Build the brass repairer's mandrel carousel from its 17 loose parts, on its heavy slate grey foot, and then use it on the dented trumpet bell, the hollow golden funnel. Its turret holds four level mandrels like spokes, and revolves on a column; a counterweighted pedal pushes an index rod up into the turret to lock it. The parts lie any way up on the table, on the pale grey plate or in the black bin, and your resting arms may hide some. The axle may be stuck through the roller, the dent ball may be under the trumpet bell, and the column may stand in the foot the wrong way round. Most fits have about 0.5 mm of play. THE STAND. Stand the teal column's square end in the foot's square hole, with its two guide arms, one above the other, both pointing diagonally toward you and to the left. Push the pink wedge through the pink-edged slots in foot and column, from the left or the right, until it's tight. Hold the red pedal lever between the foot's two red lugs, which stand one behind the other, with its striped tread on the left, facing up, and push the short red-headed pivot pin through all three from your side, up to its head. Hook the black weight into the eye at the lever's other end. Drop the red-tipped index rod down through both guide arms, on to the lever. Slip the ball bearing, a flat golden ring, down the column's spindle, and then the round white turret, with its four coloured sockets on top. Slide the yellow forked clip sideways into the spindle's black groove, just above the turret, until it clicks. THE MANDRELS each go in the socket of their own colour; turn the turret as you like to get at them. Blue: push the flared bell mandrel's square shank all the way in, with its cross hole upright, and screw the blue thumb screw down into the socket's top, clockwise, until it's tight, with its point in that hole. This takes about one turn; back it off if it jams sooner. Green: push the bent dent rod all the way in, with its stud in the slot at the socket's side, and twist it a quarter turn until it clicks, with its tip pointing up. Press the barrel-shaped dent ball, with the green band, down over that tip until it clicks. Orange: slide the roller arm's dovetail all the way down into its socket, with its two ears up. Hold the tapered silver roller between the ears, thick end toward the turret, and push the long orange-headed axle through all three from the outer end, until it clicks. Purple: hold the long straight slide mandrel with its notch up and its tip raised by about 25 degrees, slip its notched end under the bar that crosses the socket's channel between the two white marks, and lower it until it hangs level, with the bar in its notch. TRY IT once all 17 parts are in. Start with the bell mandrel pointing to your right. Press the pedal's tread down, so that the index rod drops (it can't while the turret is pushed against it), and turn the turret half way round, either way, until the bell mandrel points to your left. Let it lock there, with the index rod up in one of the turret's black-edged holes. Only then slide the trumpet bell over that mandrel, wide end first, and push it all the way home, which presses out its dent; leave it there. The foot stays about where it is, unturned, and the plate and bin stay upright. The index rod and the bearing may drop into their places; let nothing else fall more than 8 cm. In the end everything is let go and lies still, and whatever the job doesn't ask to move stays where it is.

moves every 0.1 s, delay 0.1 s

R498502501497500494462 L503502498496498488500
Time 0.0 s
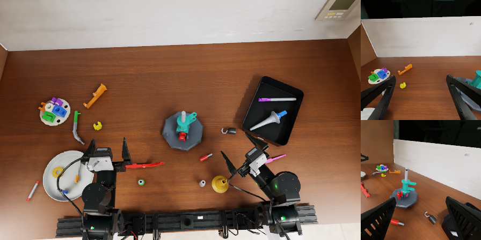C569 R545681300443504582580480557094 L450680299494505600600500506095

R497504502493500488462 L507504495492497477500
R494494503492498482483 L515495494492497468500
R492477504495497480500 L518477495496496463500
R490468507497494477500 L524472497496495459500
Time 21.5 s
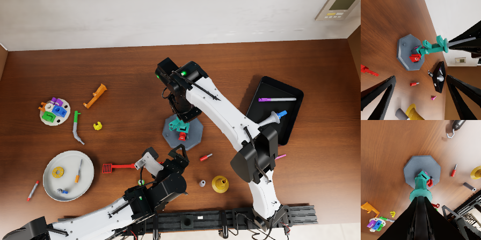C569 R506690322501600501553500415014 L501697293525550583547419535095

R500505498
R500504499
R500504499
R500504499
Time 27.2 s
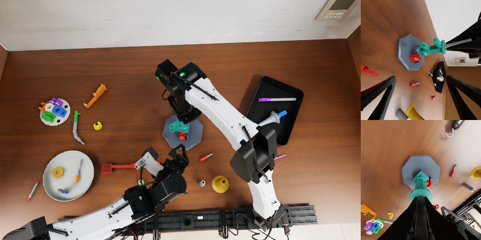C569 R506692321503600499554498416014 L501697293525550583547419535095

hold
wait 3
R500501500
R500501501
R500503501
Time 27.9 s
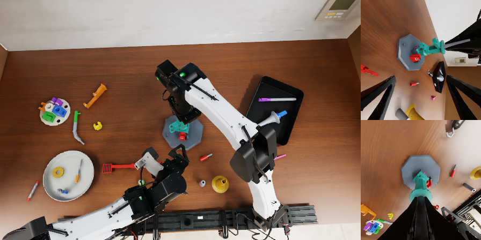C569 R506693321503600499554498416014 L501697293525550583547419535095

R500505501
R500508500
R500508500
R500505500
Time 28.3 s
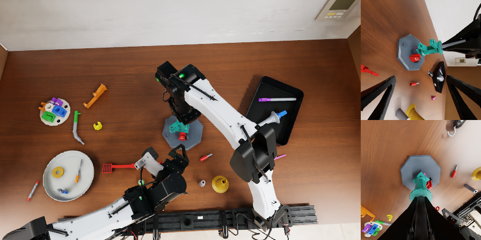C569 R506695322503600499554497416014 L501697293525550583547419535095

R500503500
R500504500
R500505500
R500504500
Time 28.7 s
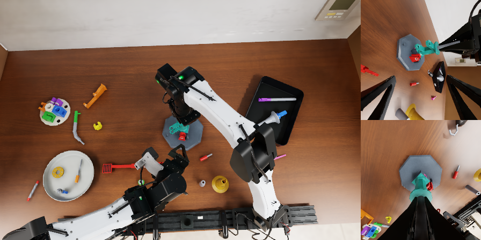C569 R506697322503600499554497416014 L501697293525550583547419535095

R500504500
R500504500
R500503500
R500503501
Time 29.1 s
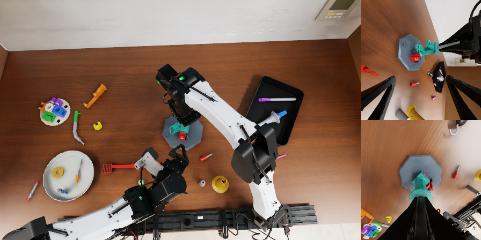C569 R506697321503600499554498416014 L501697293525550583547419535095

R500503501
R500503501
R500503500
R500503500
R500503500
R500503500
R500503500
R500503500
R500503500
R500502500
R500500500
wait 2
R500500501500500500540
R500500501500500500540
R501500499499500500527
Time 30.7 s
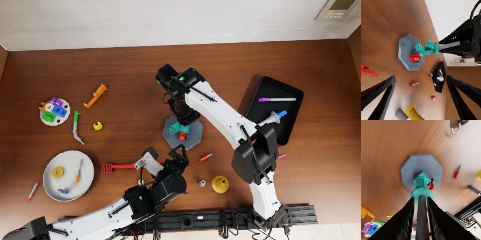C569 R505697322501600500554499416039 L501697293525550583547419535095

R503500498
R503500499
R502500499
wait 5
R502484499503500501500
R502468497506500504500
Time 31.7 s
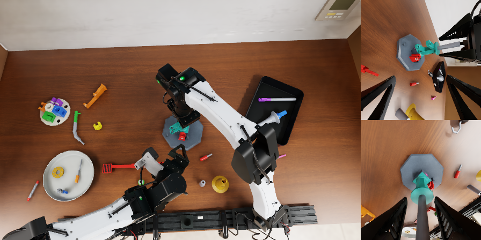C569 R505697321501600499554499416052 L501697293525550583547419535095

R505447496510502504500
R509428495514504505500
R517427491517507501483
R526436486517511496483
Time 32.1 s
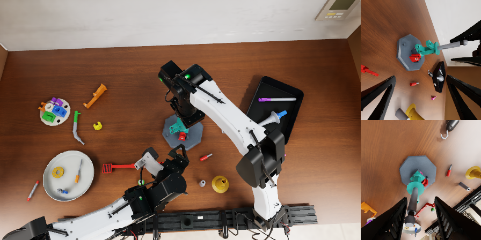C569 R509687319501600502553501415048 L501697293525550583547419535095

R540462478514513489492
R549480469512513484500
R552499471512512482500
R554512475511512480500
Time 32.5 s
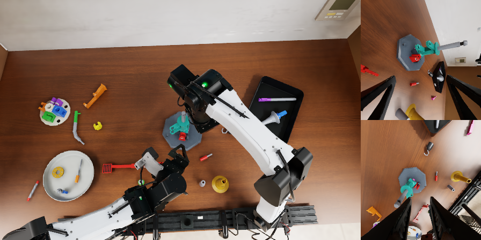C569 R522677310514599510544503410036 L501697293525550583547419535095

R553519480512511480500
R552522483513510481500
R552524485513508482500
R552525487514507483500
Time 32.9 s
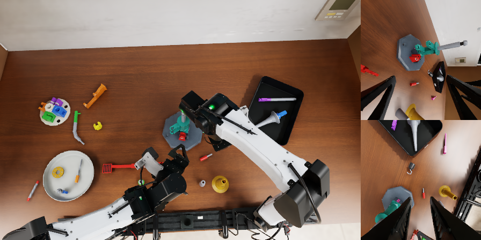C569 R540687301536592512536498407036 L501697293525550583547419535095

R553528487513505483500
R554531486512504484500
R552531486511503485500
R551530486510503485500
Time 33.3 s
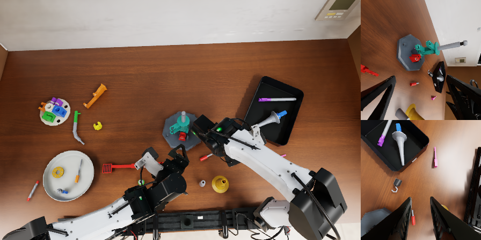C569 R556700295551584517533499405036 L501697293525550583547419535095

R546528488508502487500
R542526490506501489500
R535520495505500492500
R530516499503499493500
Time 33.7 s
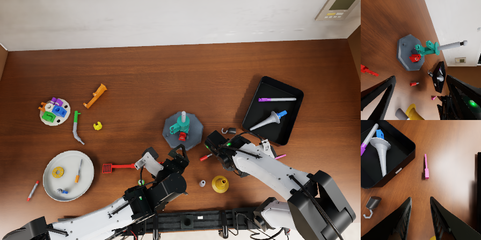C569 R570713290561578518529500404036 L501697293525550583547419535095

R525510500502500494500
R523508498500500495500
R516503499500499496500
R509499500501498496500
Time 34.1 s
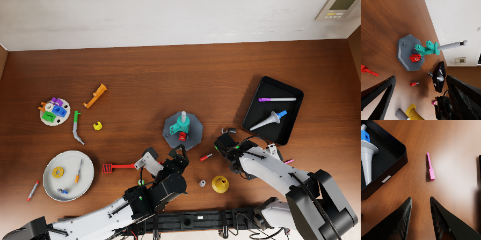C569 R578718288564576516527498404036 L501697293525550583547419535095

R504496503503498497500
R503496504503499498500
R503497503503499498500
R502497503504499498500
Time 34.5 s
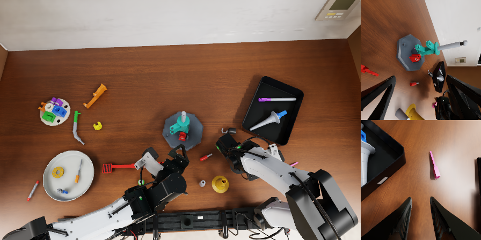C569 R579719288564575515527496404036 L501697293525550583547419535095

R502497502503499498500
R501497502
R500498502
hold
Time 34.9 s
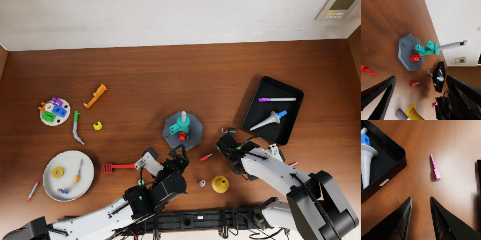C569 R580718288566573517528498404036 L501697293525550583547419535095

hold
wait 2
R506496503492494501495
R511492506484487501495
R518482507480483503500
